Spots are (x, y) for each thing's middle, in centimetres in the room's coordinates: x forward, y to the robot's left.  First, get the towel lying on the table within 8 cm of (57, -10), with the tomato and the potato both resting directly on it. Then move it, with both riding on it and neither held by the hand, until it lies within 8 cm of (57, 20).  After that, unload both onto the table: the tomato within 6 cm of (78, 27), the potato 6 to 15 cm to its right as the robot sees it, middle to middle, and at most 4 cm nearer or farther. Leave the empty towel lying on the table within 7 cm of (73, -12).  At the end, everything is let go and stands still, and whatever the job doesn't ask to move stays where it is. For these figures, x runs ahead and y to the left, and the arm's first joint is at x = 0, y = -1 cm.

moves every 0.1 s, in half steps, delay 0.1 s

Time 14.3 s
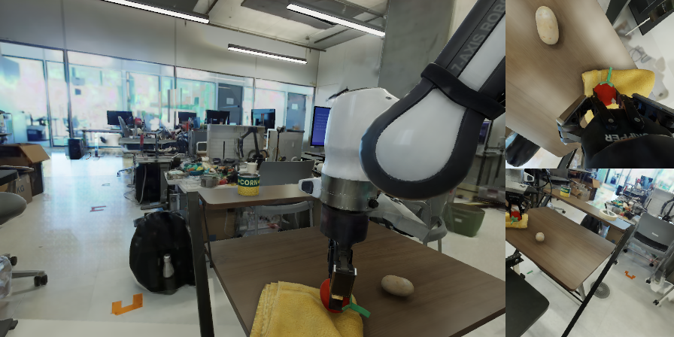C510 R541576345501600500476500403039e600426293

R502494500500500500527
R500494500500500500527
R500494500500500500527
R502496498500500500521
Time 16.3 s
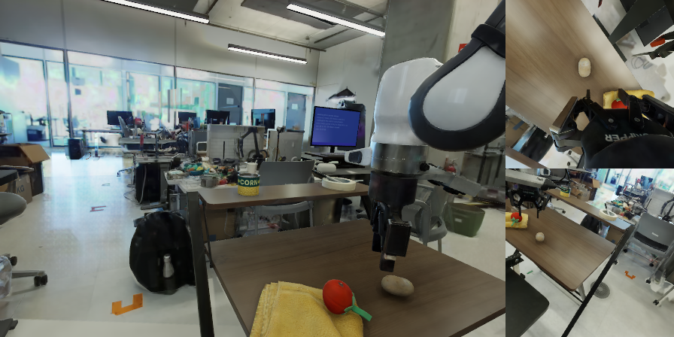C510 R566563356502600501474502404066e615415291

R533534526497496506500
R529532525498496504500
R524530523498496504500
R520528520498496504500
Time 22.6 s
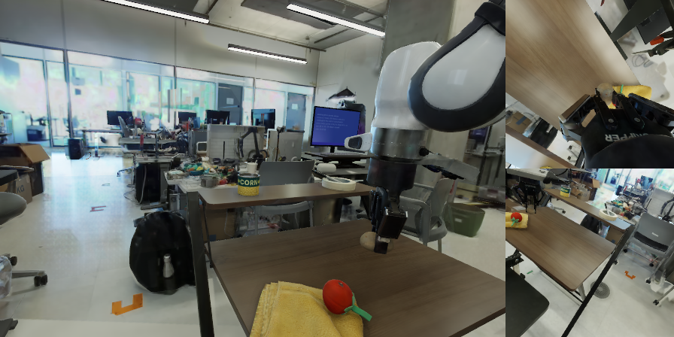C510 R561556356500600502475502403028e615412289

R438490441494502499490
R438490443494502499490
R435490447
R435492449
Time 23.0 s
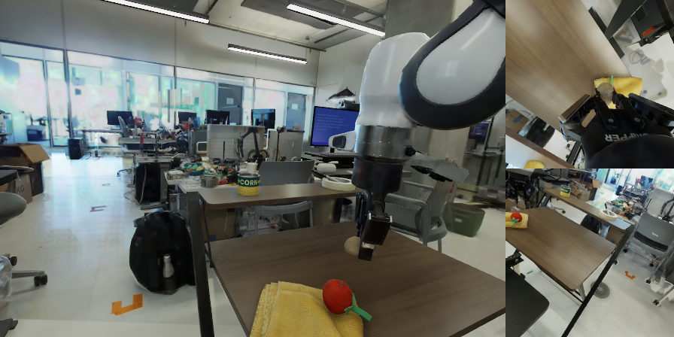C510 R552556350499600502475502403028e612412287

R433494450
R433496452494500497490
R431498452494500497490
R431500454494500497490
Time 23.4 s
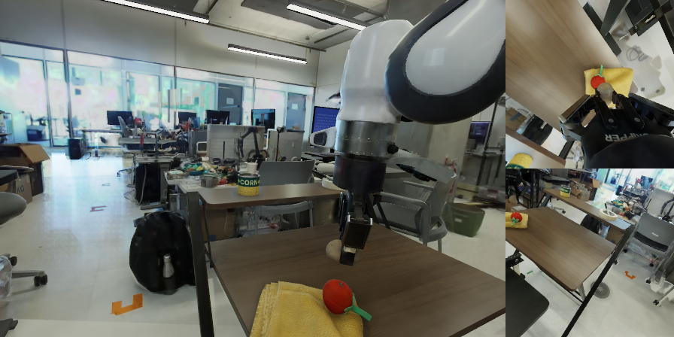C510 R541555344499600502474502403028e608412284

R431500454
R432500456
R432504456
R432506456
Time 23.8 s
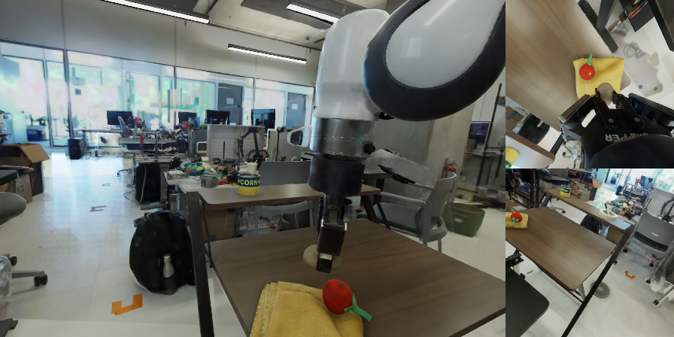C510 R530555337498600502474501403028e603414283

R442526463
R451544469
R472562479496498496490
R487570491
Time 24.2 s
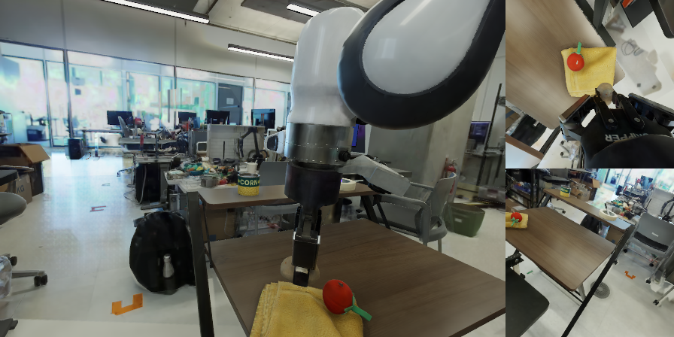C510 R521559331499600501474501403028e598419283

R494554499
R496546504
R496538504
R496534502
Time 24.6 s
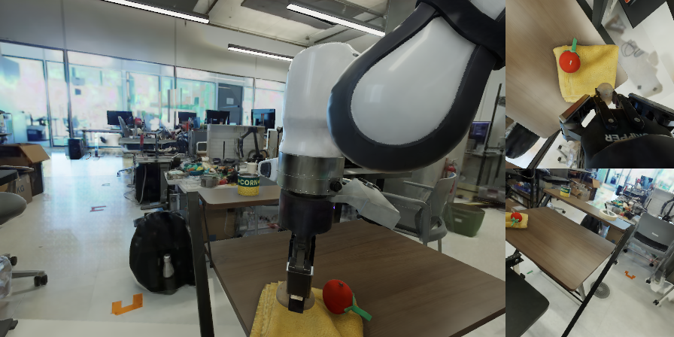C510 R521567331500600500475500403028e595423286

R496528502
R496524500
R496520500
R496520500
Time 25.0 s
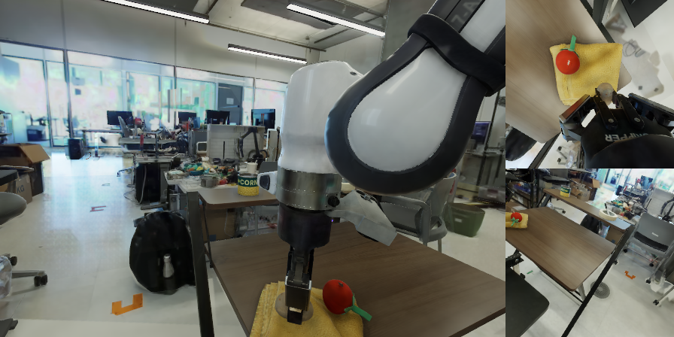C510 R521572331500600500475500403028e593426287

R496518500
R496518500
R496516500
R496512502
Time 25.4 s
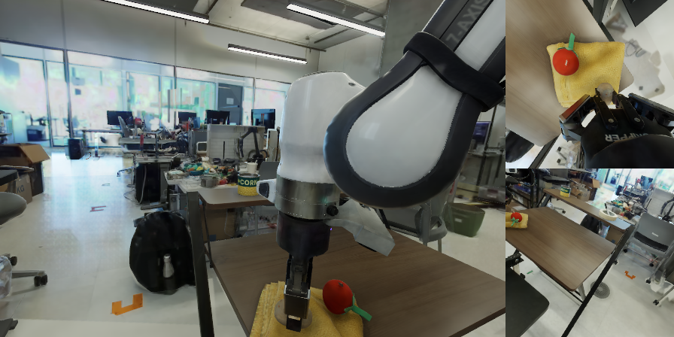C510 R521575331500600500475500403028e592428288

R496506502
hold
hold
hold
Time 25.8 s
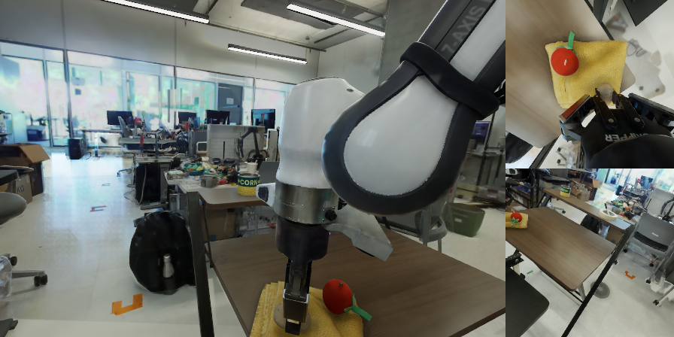C510 R520576331500600500475500403028e591429288

hold
hold
hold
hold
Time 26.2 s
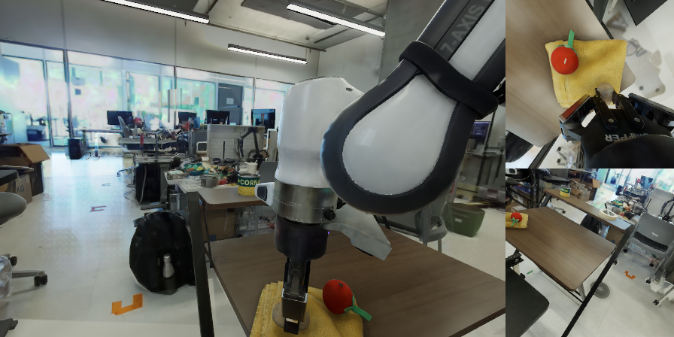C510 R520576331500600500475500403028e591429288

hold
hold
hold
hold
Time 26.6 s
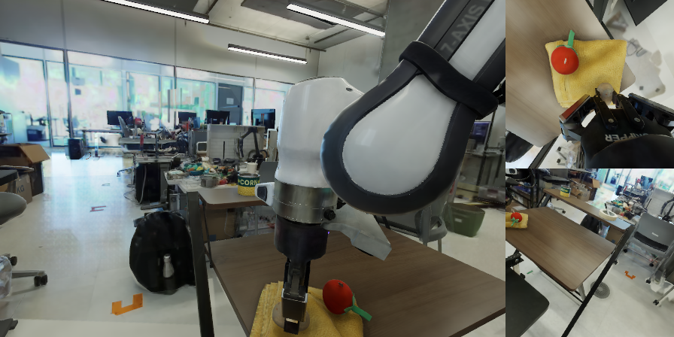C510 R520576331500600500475500403028e591429288

hold
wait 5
R502498498498500500524
R502498498498500500524
R500498498498500500524
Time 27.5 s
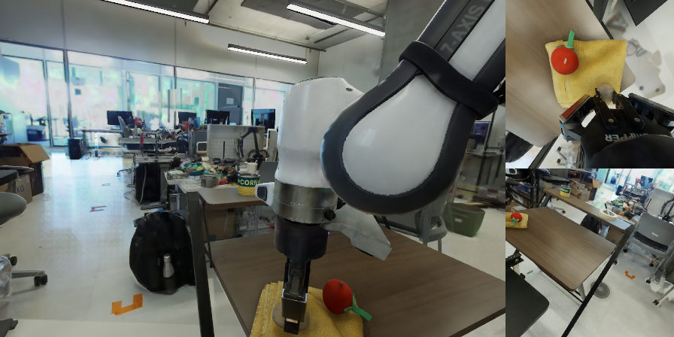C510 R520576331500600500475500403032e591429288

R500498498500500500517
R502470498500500500508
R504444496
R524434482
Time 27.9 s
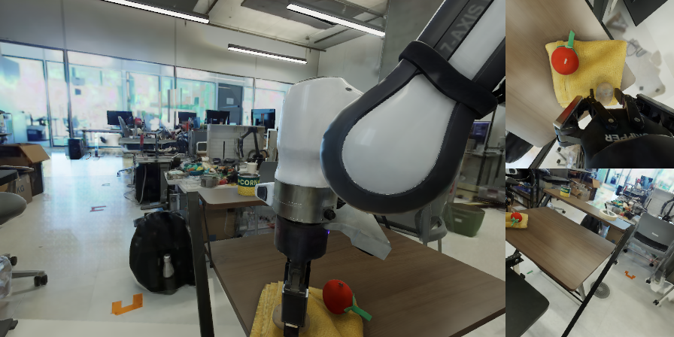C510 R520575332501600500475501403052e592428287

R540432468
R544448463498502502500
R553466453
R555480454
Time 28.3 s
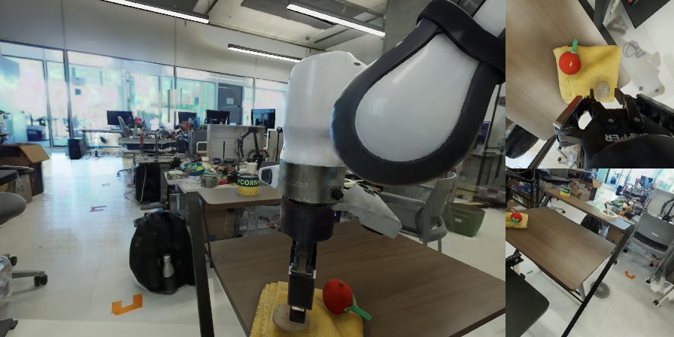C510 R522568331501600501475502403052e594424285

R551486457
R545488461498504504500
R534494467500504504506
R525498475499506506506
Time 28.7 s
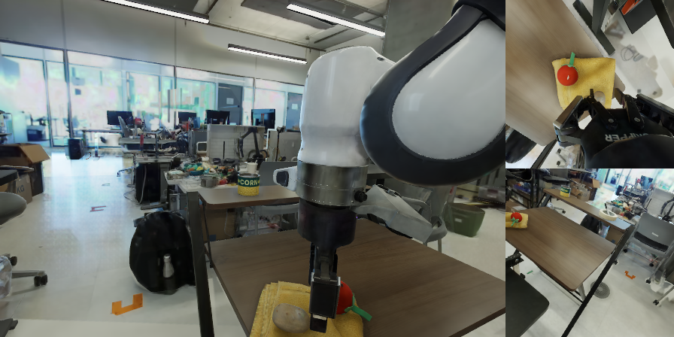C510 R529568326503600500475501403053e596420284

R518502480499506506505
R518504482499504506500
R516506486502504504500
R514506485502504504500
